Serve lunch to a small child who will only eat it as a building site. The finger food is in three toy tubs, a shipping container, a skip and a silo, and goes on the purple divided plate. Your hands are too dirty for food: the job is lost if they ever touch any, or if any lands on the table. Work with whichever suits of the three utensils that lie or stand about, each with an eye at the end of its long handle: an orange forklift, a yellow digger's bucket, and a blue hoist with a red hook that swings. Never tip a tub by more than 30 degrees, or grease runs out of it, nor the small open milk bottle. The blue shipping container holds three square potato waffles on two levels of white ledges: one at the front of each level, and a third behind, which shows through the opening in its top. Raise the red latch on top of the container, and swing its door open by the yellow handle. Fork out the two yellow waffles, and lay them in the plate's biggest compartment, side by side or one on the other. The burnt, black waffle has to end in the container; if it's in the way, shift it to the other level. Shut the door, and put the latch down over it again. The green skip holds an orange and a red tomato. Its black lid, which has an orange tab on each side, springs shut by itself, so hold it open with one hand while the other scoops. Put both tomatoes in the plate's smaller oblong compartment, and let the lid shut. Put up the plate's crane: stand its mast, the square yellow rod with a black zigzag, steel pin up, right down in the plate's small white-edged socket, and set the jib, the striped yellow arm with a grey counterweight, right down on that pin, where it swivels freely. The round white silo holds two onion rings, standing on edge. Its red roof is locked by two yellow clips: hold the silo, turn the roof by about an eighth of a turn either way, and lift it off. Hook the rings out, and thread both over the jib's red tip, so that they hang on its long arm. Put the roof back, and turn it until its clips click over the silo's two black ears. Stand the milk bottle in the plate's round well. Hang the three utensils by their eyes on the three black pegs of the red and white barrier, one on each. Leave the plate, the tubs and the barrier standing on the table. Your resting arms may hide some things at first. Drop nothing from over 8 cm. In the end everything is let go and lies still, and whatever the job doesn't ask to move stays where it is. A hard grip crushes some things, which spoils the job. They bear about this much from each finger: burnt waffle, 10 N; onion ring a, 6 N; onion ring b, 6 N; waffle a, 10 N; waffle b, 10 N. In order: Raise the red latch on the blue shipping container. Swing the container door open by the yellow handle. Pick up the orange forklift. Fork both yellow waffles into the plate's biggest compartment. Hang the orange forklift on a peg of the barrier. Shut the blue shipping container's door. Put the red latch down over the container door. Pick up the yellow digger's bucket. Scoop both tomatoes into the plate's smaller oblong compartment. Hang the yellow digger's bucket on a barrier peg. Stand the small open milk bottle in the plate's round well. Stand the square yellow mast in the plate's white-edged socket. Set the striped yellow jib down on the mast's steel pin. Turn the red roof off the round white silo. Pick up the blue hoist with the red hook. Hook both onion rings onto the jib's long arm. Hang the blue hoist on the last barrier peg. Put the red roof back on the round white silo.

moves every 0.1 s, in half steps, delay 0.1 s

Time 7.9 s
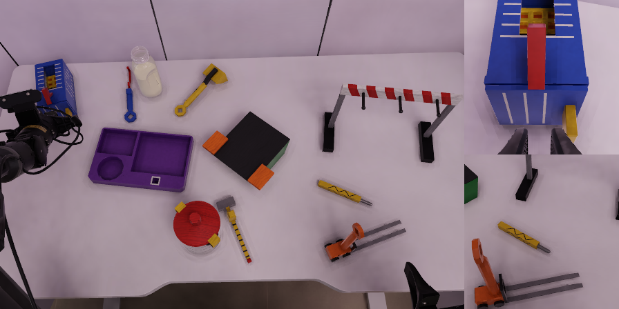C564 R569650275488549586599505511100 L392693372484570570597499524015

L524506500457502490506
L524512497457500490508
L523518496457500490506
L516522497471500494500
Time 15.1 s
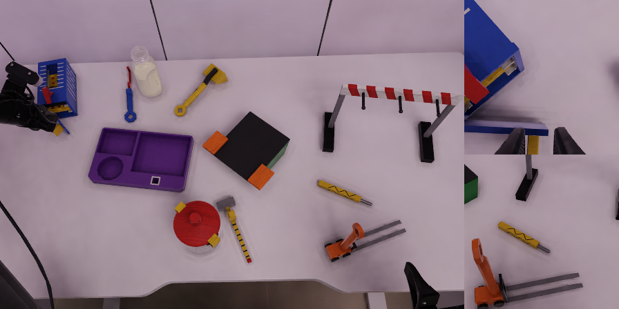C564 R569650275488549586599505511100 L395691373524588540588498452012

L513528533503480500495
L501540513501486502495
L493540498501488502495
L490528479501484502500
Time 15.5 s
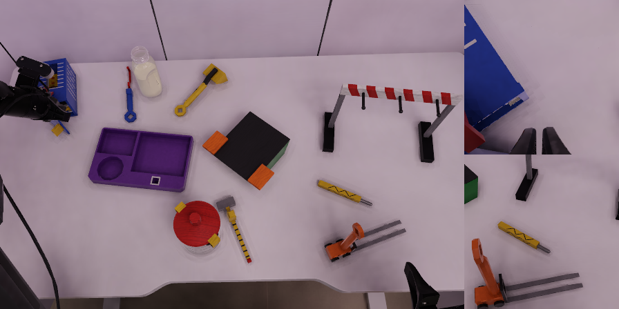C564 R569650275488549586599505511100 L396696376519588543592499460000

L485518468502480499500
L478506463502474499500
L473498463502468499500
L463496464503466500500
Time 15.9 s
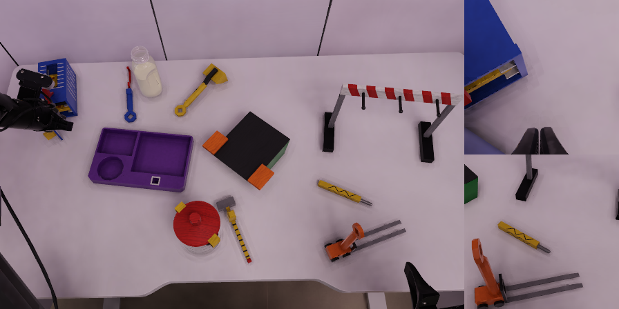C564 R569650275488549586599505511100 L394698371515588544595499470000

L457496466503466500500
L452496473504472502500
L449494478503478503500
L446494484503486503500
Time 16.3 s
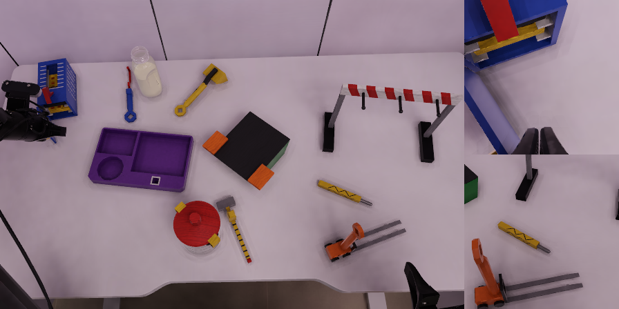C564 R569650275488549586599505511100 L387699366509588546599498485000

L444492488503490503500
L460478490503494503500
L475462496
L509458495506500500500
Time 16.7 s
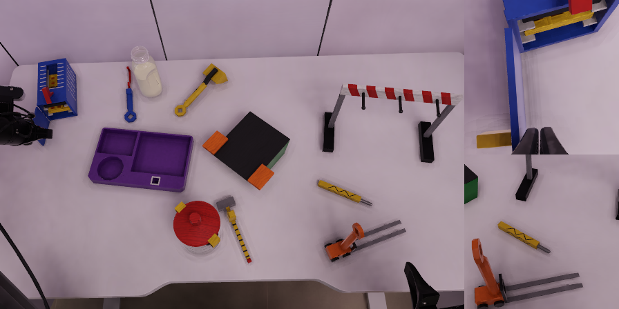C564 R569650275488549586599505511100 L382697365507588546599498488000

L530458495508500501500
L534466494510498499500
L537482494510498499500
L534488497510498499500
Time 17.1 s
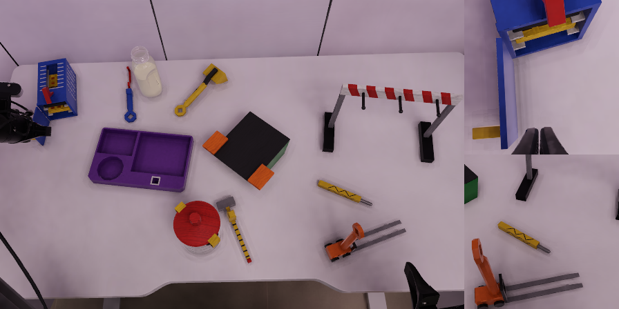C564 R569650275488549586599505511100 L386692363507587549599498489000

L530492498510498499500
L524492497508498501500
L520492498508498501500
L518490500508500501500
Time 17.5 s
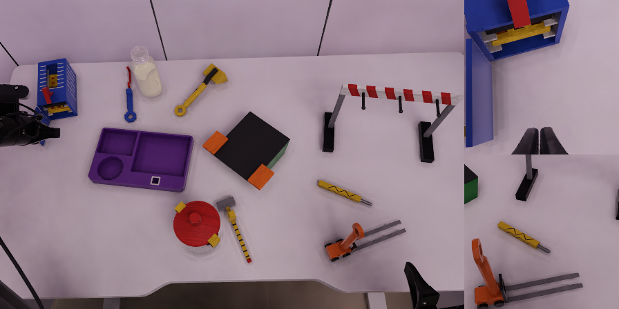C564 R569650275488549586599505511100 L390692363508585553599498489000

L518492500508500501500
L520492498507500502500
L514492498507498502500
L507494499
